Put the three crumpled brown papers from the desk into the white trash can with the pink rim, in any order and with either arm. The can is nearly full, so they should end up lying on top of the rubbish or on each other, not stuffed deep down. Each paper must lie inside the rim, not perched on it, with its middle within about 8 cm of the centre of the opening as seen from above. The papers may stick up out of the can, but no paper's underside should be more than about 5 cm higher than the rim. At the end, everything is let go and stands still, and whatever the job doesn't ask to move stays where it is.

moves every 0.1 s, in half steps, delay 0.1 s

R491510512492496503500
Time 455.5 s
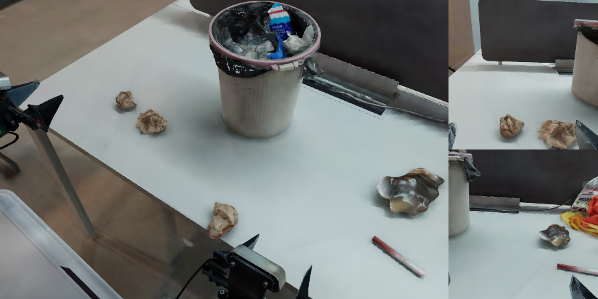C547 R526637320556504583583497444088 L412628410562503578578488439088

R483520523482492506500
R478526530475490510500
R476526534470488510500
R474530538467486510500
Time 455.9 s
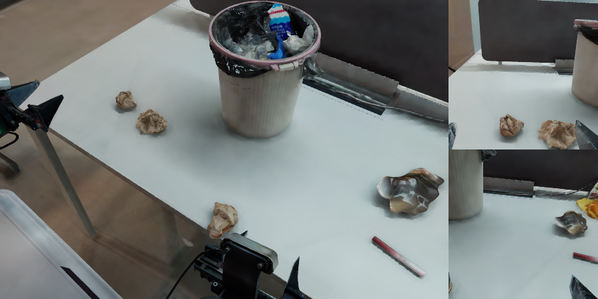C547 R520642325547521586588495453088 L412628410562503578578488439088

R474530538466486511500
R474530538466486511500
R474532538467486510500
R472534539469486512500
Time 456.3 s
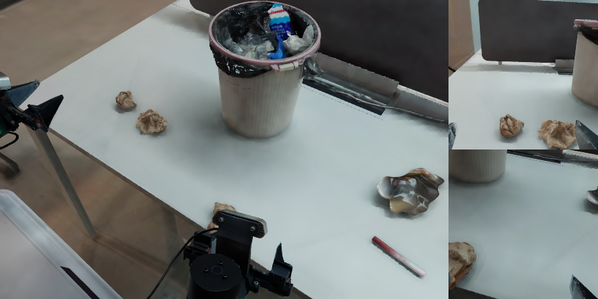C547 R513649331534545583593493465088 L412628410562503578578488439088

R472532539467486513500
R472530539467486513500
R469530539467484513500
R471530535469486512500
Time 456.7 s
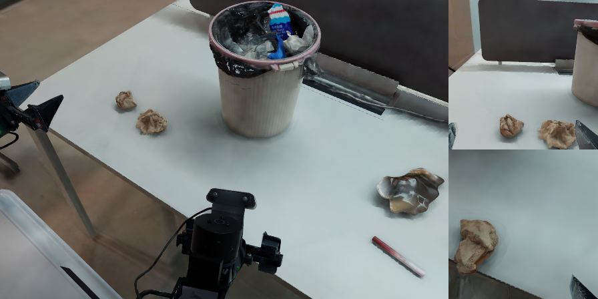C547 R508655337522565572597493476088 L412628410562503578578488439088

R473526531473488511500
R478522524477490510500
R483518518483492508500
R487514515488494507500
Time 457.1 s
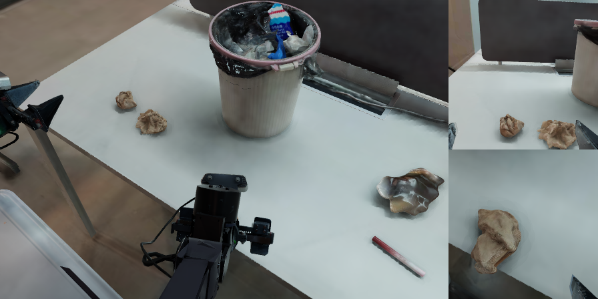C547 R504659342513577562599496484088 L412628410562503578578488439088

R489510511489494506500
R490506510491494505500
R490506510491496505500
R490508510492496503500
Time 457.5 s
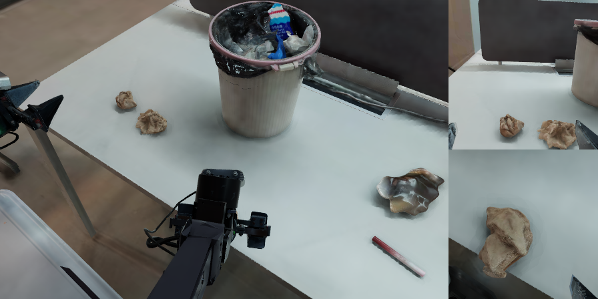C547 R502661344509581557599498487088 L412628410562503578578488439088

R490508510492496503500
R493504508494496502500
R497500502
hold
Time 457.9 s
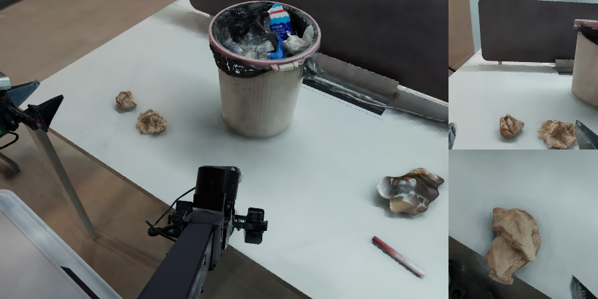C547 R501662345507583555599499489088 L412628410562503578578488439088

hold
hold
R502524516
R505544529
R506546534
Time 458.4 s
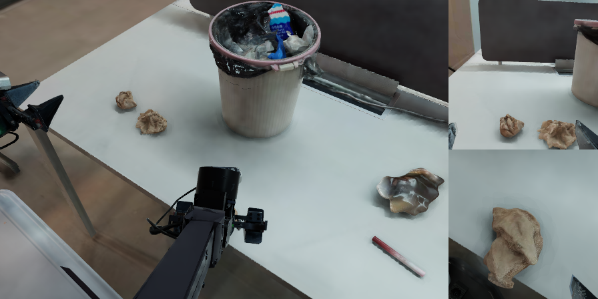C547 R501667347506584553599499490088 L412628410562503578578488439088

R504524522
R503518518
R502522519
R502526516
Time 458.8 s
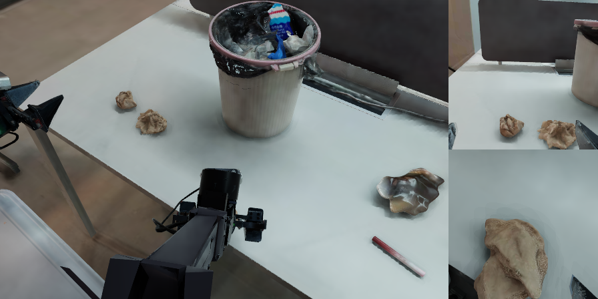C547 R501672351506584554599499490088 L412628410562503578578488439088

R504520515
R503514513
R503512510
R503512510
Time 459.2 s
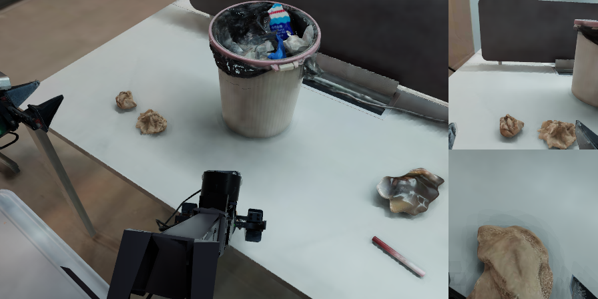C547 R502676353506584554599499490088 L412628410562503578578488439088

R501512512
R501510512
R502504509
R502500506503502500460
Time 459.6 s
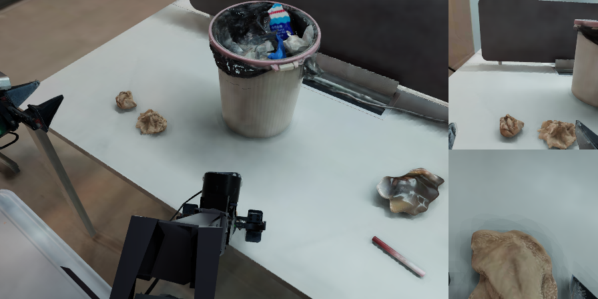C547 R502678354506584554599499490088 L412628410562503578578488439088

R502498503500502500460
R501498502500500500460
R501500502500500500460
R500502500500500500460
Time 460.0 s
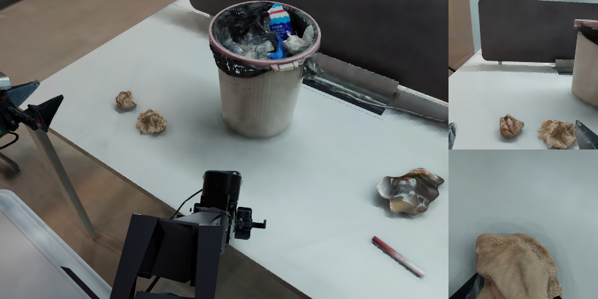C547 R502678354506584554599499490045 L412628410562503578578488439088

R500500500500502500460
R500500500500500500460
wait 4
R503472500
R504444502502502499490
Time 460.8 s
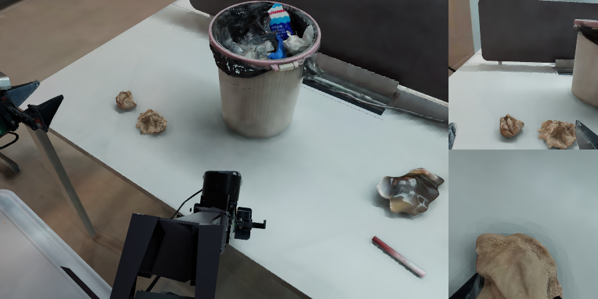C547 R502677354506584554599499490045 L412628410562503578578488439088

R509412518509502498490
R515400526512504499490
R521396537513504497490
R524400544513504497490
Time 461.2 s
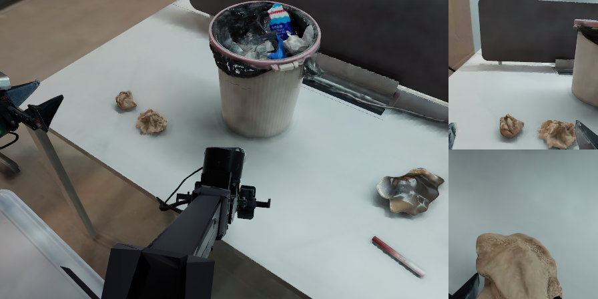C547 R504658361508579561599499489045 L412628410562503578578488439088

R526406550513504497490
R527408555513504497490
R530412558513504497490
R531412560513506497490
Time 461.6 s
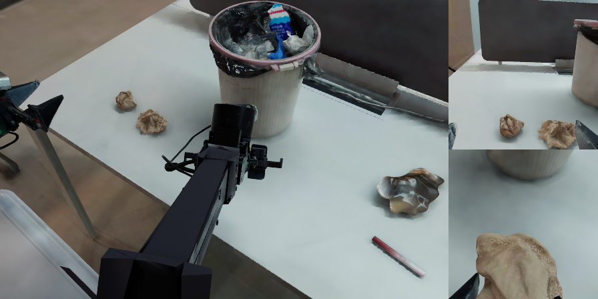C547 R510640373511572568599498485045 L412628410562503578578488439088

R530412562513504497490
R529412564514504499490
R530414562514504499490
R529412561514504499490
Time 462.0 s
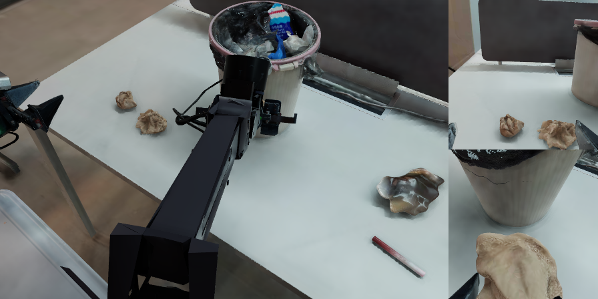C547 R516623387515564575598498483045 L412628410562503578578488439088

R528412562514504499490
R528412562514506499490
R529414561513506497490
R531414560513504497490
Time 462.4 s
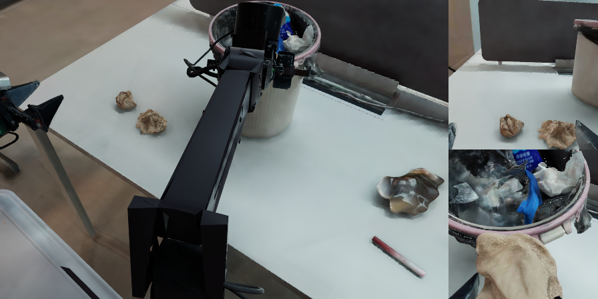C547 R521606401517556581598498480045 L412628410562503578578488439088

R518450534507502500490
R508486507
hold
hold
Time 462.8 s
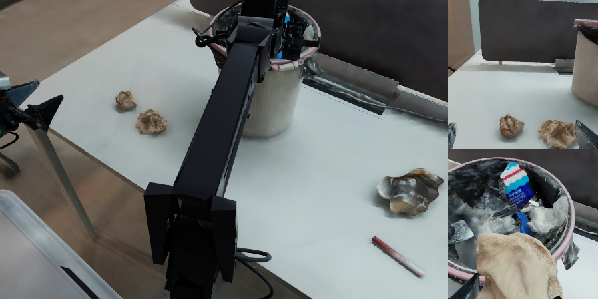C547 R524600405519554582598498479045 L412628410562503578578488439088

R500494500
R500496500
hold
hold
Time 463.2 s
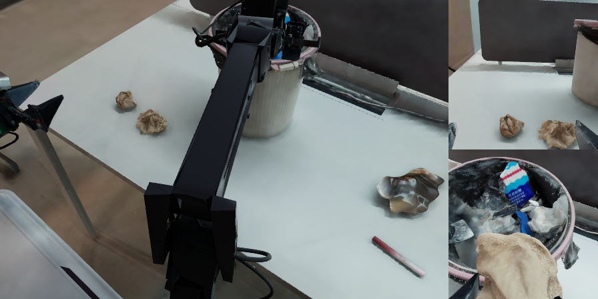C547 R524600405519553583598498479045 L412628410562503578578488439088

hold
R501504524504500499490
R505508549509500498490
R505516569513500497490
R505516575516498498490
R504508565516498495490
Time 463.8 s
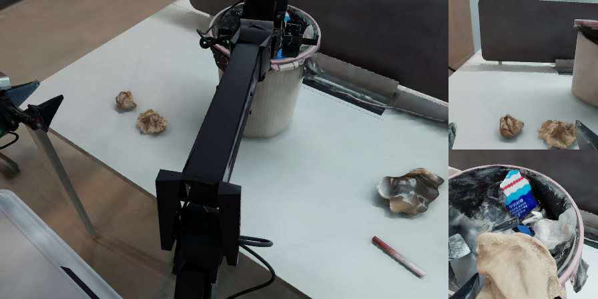C547 R525604417518548586598499479045 L412628410562503578578488439088

R506506564516498495490
R504508565516498495490
R505512562515498496490
R502506539510498497490
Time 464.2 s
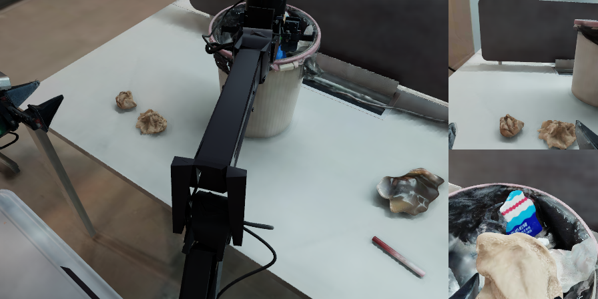C547 R526608429519541589598499480045 L412628410562503578578488439088

R502502529510500497490
R502498529510500497490
R500504530510498497490
R501510524506500498490
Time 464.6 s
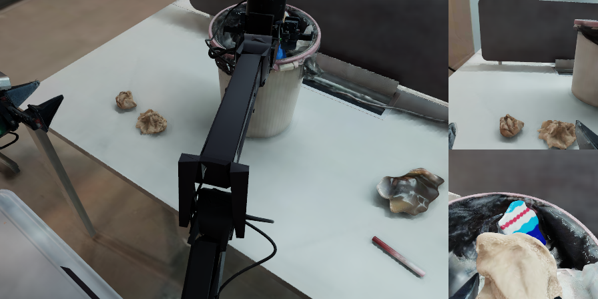C547 R527610435519536591598499480045 L412628410562503578578488439088

R501502522506500498490
R501498517506498498490
R501500514506500498490
R501502514
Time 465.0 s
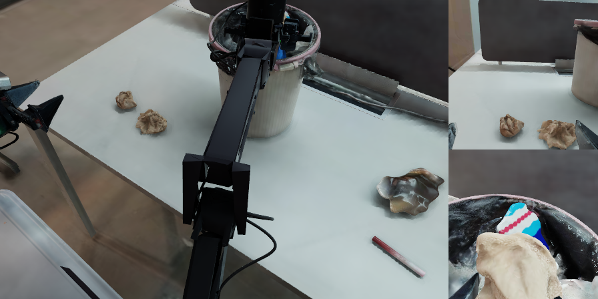C547 R528612438519534592598498480045 L412628410562503578578488439088

R501500514506500498490
R501498512
R499494508
R497494502
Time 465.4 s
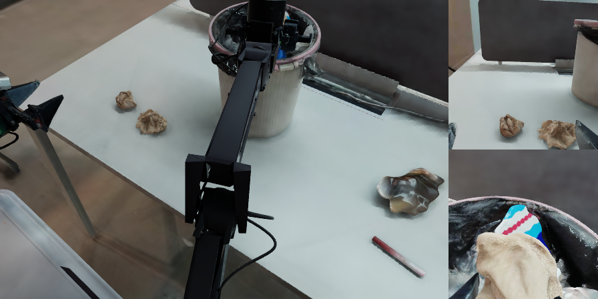C547 R528613440519532593598498480045 L412628410562503578578488439088

hold
hold
R497492500
R497492500
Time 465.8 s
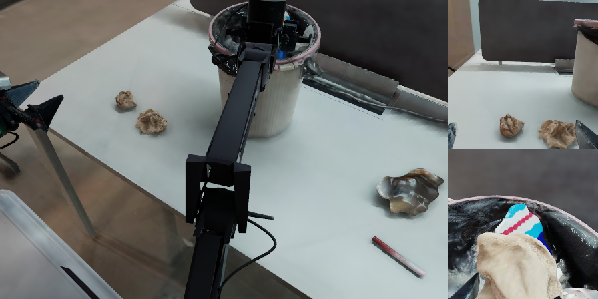C547 R528613440519532593598498480045 L412628410562503578578488439088

R500492500
R502492499
R502492499
hold
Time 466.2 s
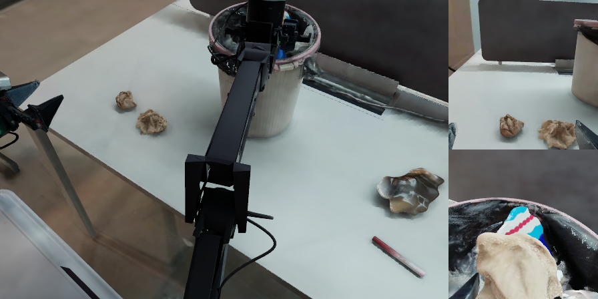C547 R528613440519532593598498480045 L412628410562503578578488439088

hold
R502498499500500500521
R502500499500500500521
R500500500500500500517
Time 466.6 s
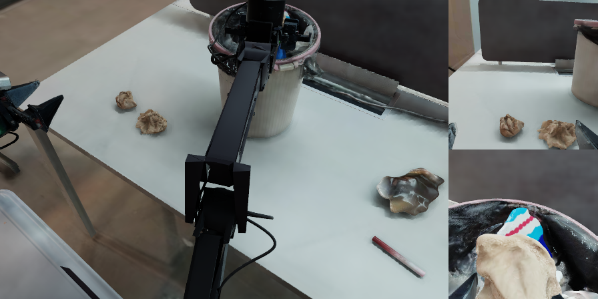C547 R528612440519532593598498480063 L412628410562503578578488439088

hold
hold
hold
hold
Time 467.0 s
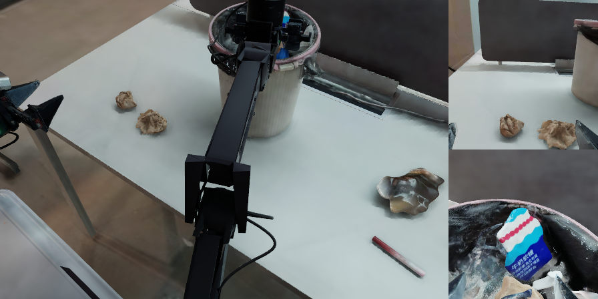C547 R528612440519532593598498480065 L412628410562503578578488439088

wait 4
R497478482 L509506505500508507500
R493456465 L519512511498514514500
R488444446 L525508509501522517500
R487452437500502500500 L525498506505524516500
R487462437498504501500 L526496505506524518500
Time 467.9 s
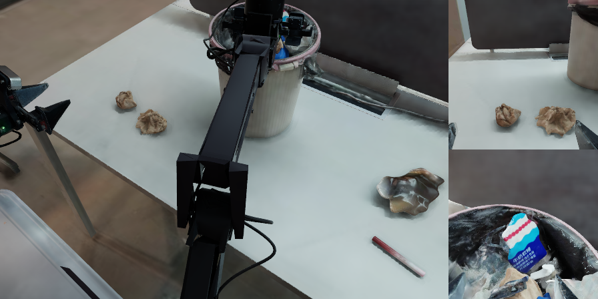C547 R526603431519532593598498480065 L415632413569513571572493431088

R492480463 L520492503506516511500
R488490459498504501500 L516494505506516511500
R486504443494506502500 L519500508505518514500
R485496428495508504500 L523502507505522516500
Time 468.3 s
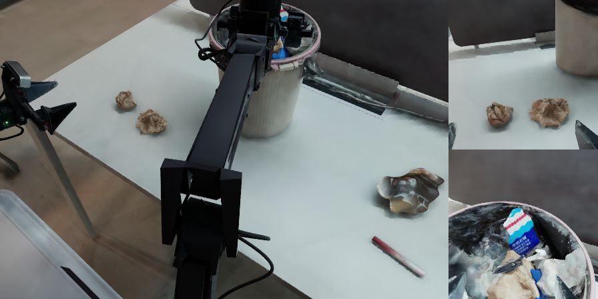C547 R524601421522535591597498477065 L418634414575520564565499424088

R490488455501506502500 L515496503506516511500
R499498456498506501500 L515496506504516512500
R503516442494508502500 L519502508502518516500
R507514427494510502500 L522508509502520519500
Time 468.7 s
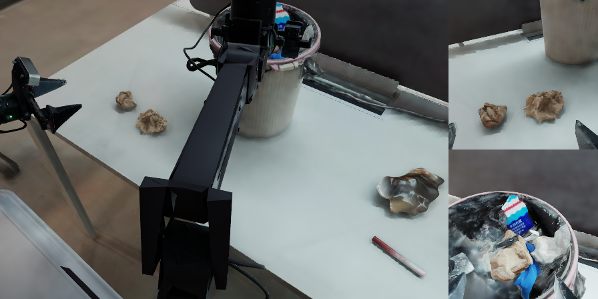C547 R522600410525536590596498474065 L421635415579527556556505418088

R506504452498508501500 L515506503503514513500
R513508455500506503500 L514504505503516513500
R517520444495508504500 L518508507501520514500
R522520430495508504500 L520510507501522517500
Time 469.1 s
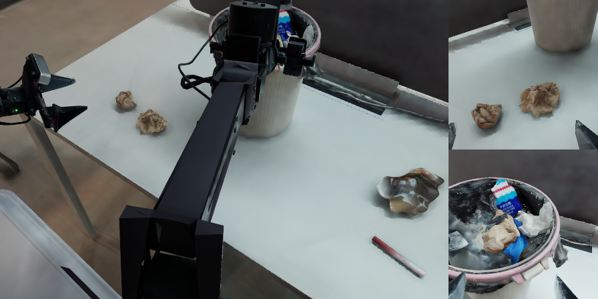C547 R525600398529538588595498469065 L424637417581535547547510412088

R513512455497506502500 L514506502501516512500
R515518458497506502500 L514506502501516512500
R520528447495506504500 L519510505499518516500
R527526434495508504500 L520510507499522518500
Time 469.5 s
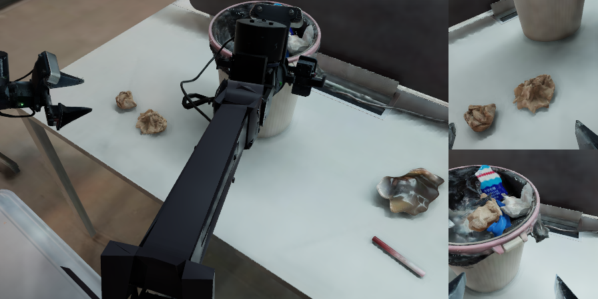C547 R528603387533540585593498465065 L427639419581543539537513408088

R517514459 L514508502500516513500
R517518459497504502500 L514510499500518513500
R520528447494504502500 L520510503499520516500
R527528434492508503500 L521510504499522518500
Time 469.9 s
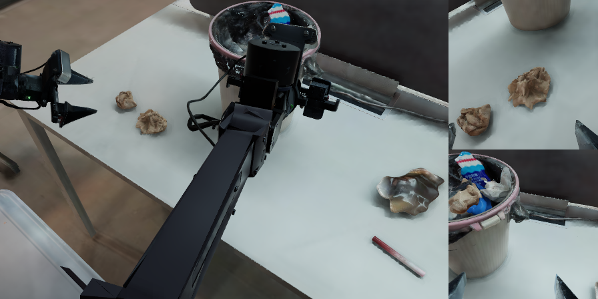C547 R533604377537541584592499460065 L430641421580552531526516405088

R517520459494504502500 L513508500499516511500
R517526459494504502500 L513510500499516511500
R520534447492504503500 L517510502498520514500
R527530434492506503500 L521510504499524518500
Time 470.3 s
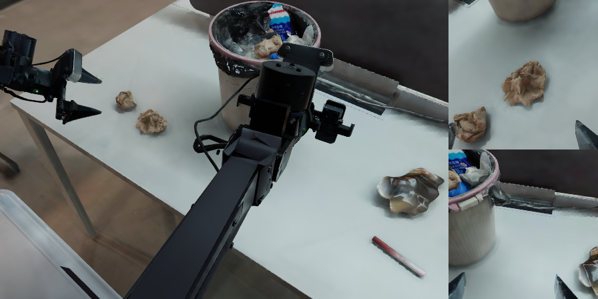C547 R537607367540543581590499456065 L433643422577559523515518403088

R515522458495502504500 L512508499499516511500
R502518486 L514514502498520517500
R496518501 L523518507498526524500
R497514502 L527522509498530530500
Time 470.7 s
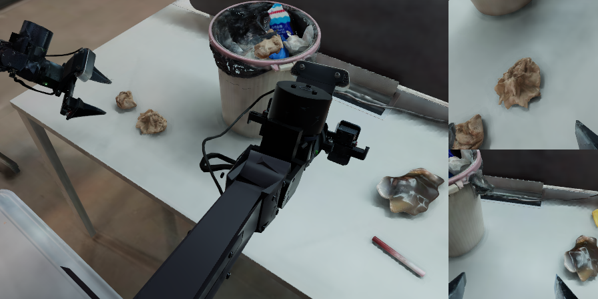C547 R539608361542544580589499454065 L436645424572568512500518402088

R498514501 L525524509496532531500
R498514501 L523524507496532531500
R498512501 L522524506496532531500
R498508501 L522522506496532531500
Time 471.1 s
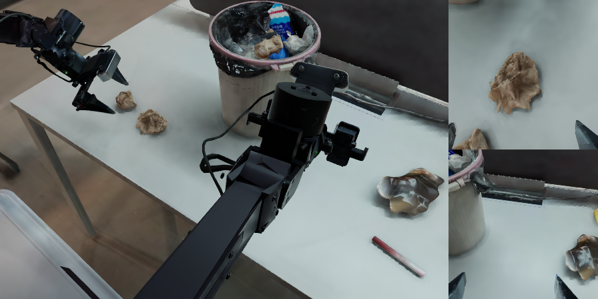C547 R539609361541544580589499454065 L442650428558581498477514404088

R500506500 L520522507496532531500
R500504500 L518522504495532529500
L513518500495528526500
L508514497494522522500
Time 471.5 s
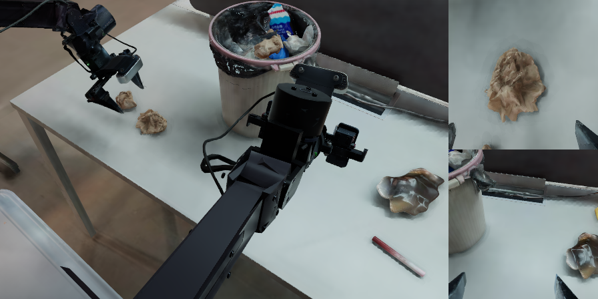C547 R539609361541545579589499455065 L447654431541590488457507410088

L506510498495516516500
L503508498495514514500
L503506498497512512500
L505504496497512512500
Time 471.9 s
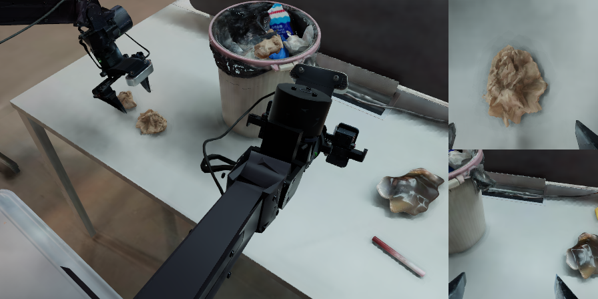C547 R539609361541545579589499455065 L449655433532593484449503414088

L506506498496512511500
L502506496496510511500
L498502494495506506500
L495498491495502504500
